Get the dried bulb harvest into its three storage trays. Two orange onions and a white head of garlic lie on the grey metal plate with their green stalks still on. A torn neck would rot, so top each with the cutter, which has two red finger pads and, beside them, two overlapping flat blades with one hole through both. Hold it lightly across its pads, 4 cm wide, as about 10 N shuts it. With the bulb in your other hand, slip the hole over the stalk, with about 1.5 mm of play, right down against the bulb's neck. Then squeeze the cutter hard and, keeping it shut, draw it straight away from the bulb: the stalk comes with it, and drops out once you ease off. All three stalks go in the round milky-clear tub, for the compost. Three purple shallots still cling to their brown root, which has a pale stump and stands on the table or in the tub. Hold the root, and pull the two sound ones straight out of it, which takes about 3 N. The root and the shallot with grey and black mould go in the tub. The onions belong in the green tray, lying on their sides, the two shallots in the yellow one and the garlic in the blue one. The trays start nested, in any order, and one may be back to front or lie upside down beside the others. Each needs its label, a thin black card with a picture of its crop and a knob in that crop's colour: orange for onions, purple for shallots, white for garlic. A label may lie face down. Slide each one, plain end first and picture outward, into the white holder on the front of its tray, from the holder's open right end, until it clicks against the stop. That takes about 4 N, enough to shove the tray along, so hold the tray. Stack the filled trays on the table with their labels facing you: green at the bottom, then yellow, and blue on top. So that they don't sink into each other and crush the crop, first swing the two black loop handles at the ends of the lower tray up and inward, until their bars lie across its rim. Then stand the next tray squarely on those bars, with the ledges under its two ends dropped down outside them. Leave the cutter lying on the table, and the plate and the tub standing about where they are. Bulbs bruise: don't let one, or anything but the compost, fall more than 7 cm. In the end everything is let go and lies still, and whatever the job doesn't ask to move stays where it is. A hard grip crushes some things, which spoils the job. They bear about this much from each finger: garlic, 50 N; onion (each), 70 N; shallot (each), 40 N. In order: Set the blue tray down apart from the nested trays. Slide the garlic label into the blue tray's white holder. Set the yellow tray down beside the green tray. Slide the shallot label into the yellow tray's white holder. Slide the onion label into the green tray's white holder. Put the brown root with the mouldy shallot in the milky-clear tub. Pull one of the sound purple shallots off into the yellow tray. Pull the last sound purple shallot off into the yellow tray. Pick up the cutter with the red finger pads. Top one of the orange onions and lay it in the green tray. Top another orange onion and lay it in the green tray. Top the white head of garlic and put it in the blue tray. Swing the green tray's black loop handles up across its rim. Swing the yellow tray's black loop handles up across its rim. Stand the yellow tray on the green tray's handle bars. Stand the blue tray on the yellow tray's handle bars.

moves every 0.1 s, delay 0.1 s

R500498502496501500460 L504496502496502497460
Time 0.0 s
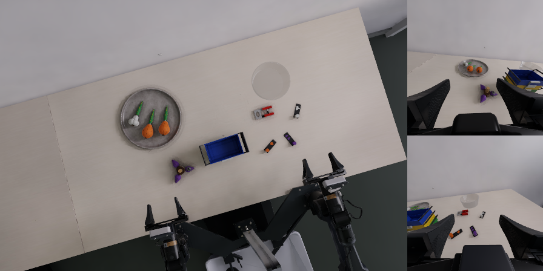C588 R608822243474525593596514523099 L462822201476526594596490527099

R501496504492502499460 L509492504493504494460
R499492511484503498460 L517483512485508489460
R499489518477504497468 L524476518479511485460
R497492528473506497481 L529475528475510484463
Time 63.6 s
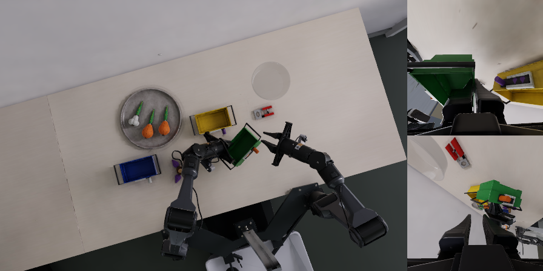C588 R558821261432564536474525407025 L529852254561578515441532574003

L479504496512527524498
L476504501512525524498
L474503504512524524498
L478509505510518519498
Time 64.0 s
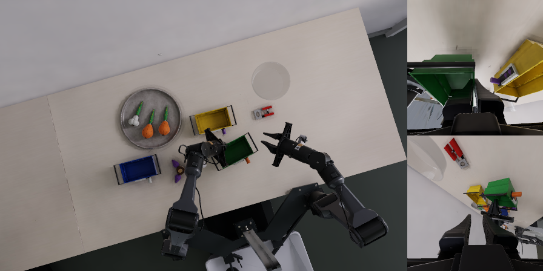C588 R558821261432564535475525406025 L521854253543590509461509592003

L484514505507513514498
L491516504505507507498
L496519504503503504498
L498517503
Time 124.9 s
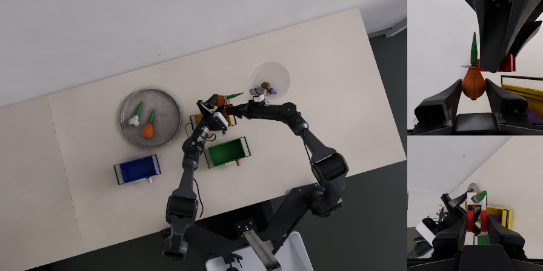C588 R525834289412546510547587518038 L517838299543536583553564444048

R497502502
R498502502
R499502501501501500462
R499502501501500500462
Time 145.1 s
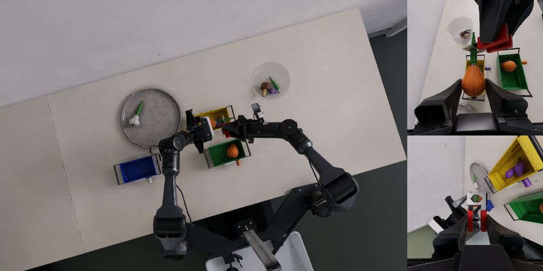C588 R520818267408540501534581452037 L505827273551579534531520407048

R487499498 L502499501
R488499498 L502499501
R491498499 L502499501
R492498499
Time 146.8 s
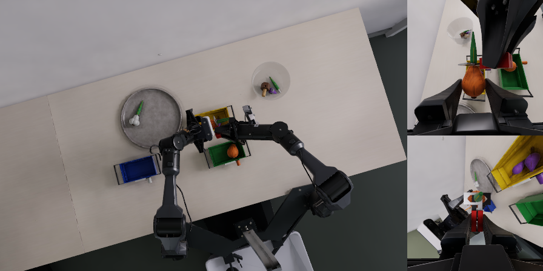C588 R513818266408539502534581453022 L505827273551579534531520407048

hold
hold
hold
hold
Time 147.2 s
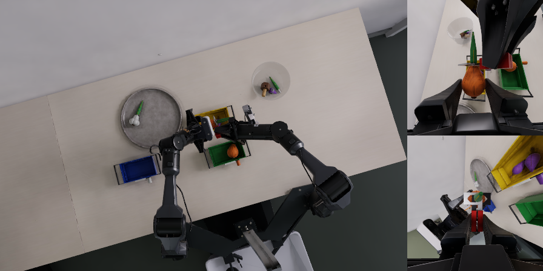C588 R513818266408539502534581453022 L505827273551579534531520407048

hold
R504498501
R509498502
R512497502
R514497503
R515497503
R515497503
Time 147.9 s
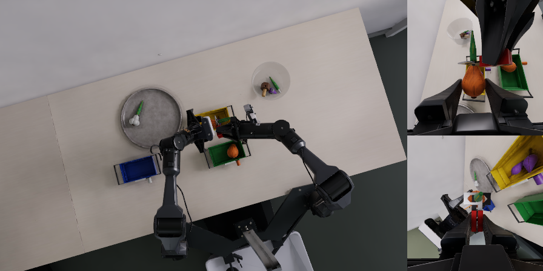C588 R515818266408539500535581453022 L506827273551579534530520407048

R513497503
R512497503
R512497503
R512496504
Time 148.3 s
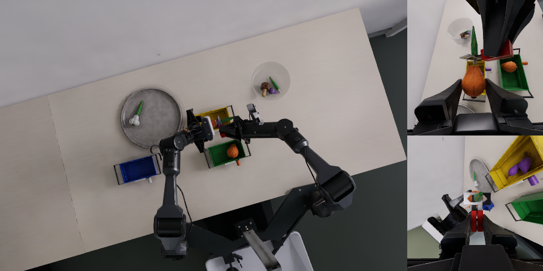C588 R518818267408539499535581453022 L506827273551579534531521407048

R510496504
R508497503
R506498503
R505498503
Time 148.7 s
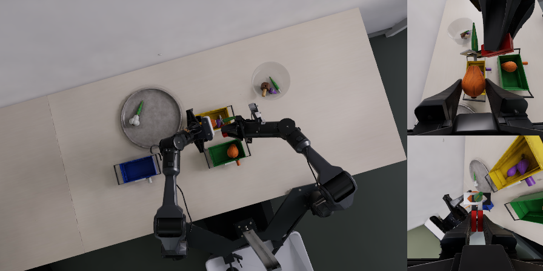C588 R519817267408539499535581453022 L506827273551579534531521407048

R505497503
R505497503
R504498503
R503499502
R501500501
R501500501
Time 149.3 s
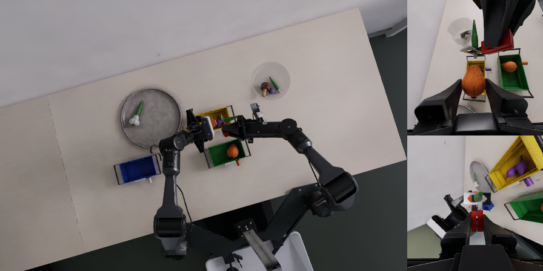C588 R520817267408539500535581453022 L506827273551579534531521407048

hold
hold
R502497511499505500490 L504505494497500502490
R505494520497508501490 L508510488494500503490
R513490540491517502490 L517521475488500508490
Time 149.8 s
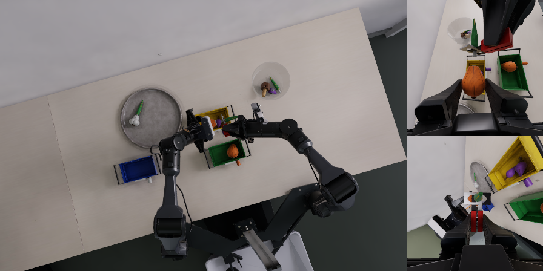C588 R521817269408540502534580451022 L505828273550580534532519407048

R520486556487524503490 L525529464483501511490
R527491566482529504490 L528535453480500516490
R532498568479530504490 L525537447479498520490
R536511565476530504490 L518534447483497523490
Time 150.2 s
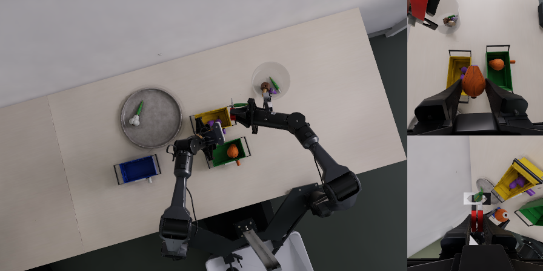C588 R529813288411538523514572432022 L514837259536592516531505405048

R538520561475530504490 L512531449486496525490
R540531554474529504490 L506522462491496521490
R542537550474528504490 L502515473495497516490
R543543544474527504490 L499508486498499509490
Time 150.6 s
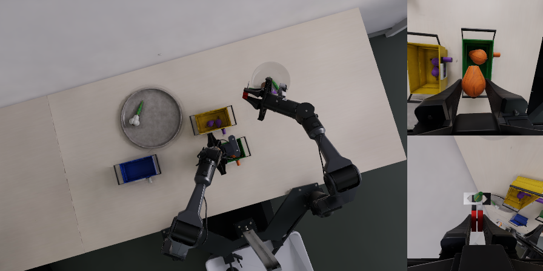C588 R543821306420544540484549414022 L518845245514599504534500406048

R543545540475526504490 L498503494499500505490
R533539529480520503490 L499501498
R525531520485515503490
R512517511492508502514
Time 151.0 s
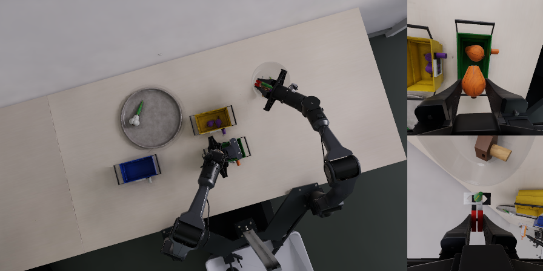C588 R556834316429552548461528412022 L517846243510599503535500406048

R504508506496504501514
R500504504498502501509
R499503503
R499503503
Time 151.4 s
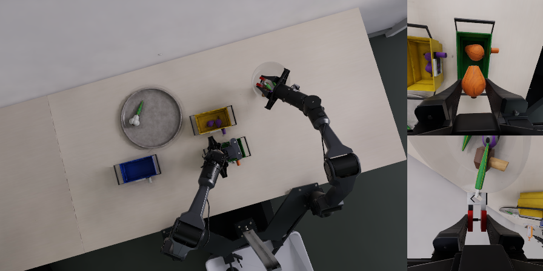C588 R557836317430553549459526413037 L517846243509600503534500406047

R499503503
R499502503
R499500502
hold
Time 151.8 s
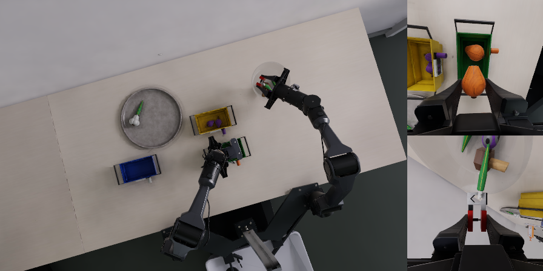C588 R557836318430553549458524413037 L517846243509599504534500406047

hold
hold
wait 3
R495500501 L500501500500496500490
R491500502500499499500 L501502500501493500490
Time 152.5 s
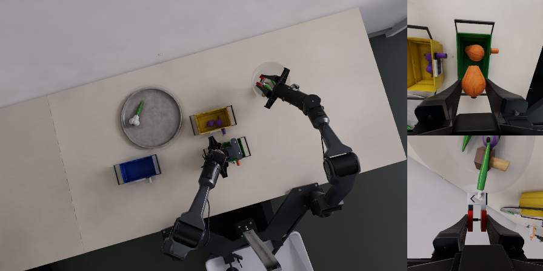C588 R557836318431553549457524413037 L517846243509599504535500406047

R487500506 L501503500501486499490
R482501507 L501505500500480499490
R483501507 L501505500500476499490
R486501505 L502504500501474499490
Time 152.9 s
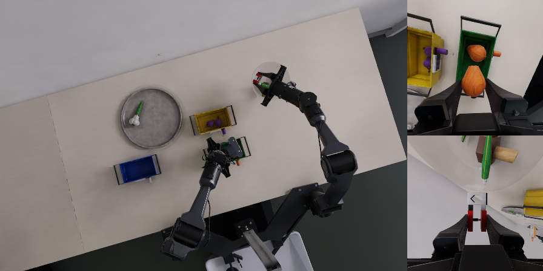C588 R552836321431553549457524413037 L518847243508600505552500415047

R492501502 L502505500501474499490
R497501501 L502505500501474499490
L501504500501474499490
L501504500501474499490
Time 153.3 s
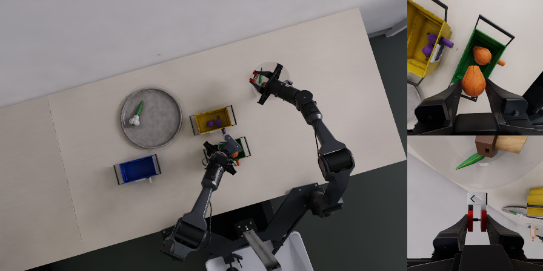C588 R550836322431553549457524413037 L519849242506600507575500434047

L501505500501474499490
L501504501501474499490
L501505501501473499490
L501505500501473499490
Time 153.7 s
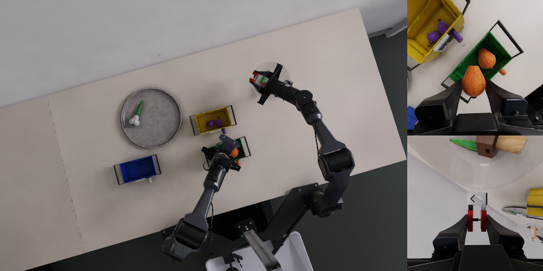C588 R550836321431553549458524413037 L519850243504600509591500459047

L501506500501474499490
L501507500500474500490
L501508500500474500490
L501508500500474500490
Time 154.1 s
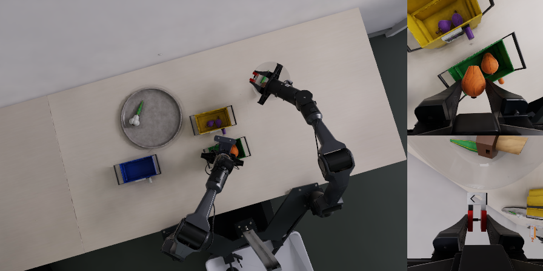C588 R550836321431553549458525413037 L520851242500600510599501488047

L501506500500474499490
L502506501500474499490
L502506501501475499490
L502507501501476500490
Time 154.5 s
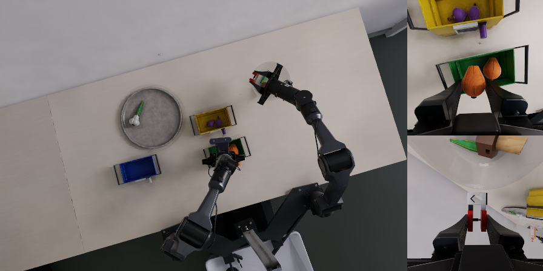C588 R550836321431553548458525413037 L520853242498600509599501517047

L501515501501481500490
L501522502500487500490
L500526502501493500490
L499527501
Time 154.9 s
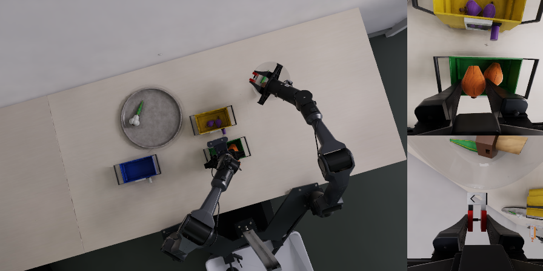C588 R550836321431553548458525413037 L521858242496599509594501534047

L499521500
L499515500
L499509500
L499505500
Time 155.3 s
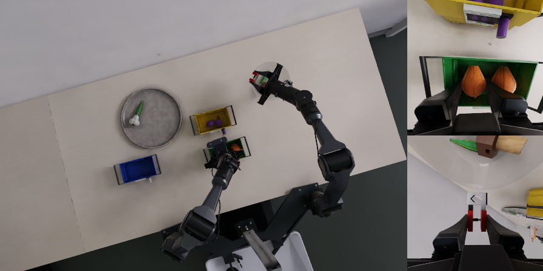C588 R550836321431553548458525413037 L521863242495599509594501535047

L499504499500501500514
L499504499500501500506
L499504499
L499504499
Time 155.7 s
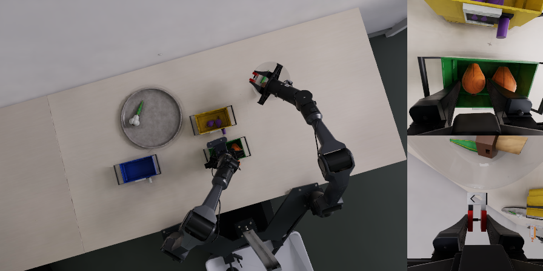C588 R550836321431553548458525413037 L521863242496599510594501535053

L499503499
L499503499
hold
hold
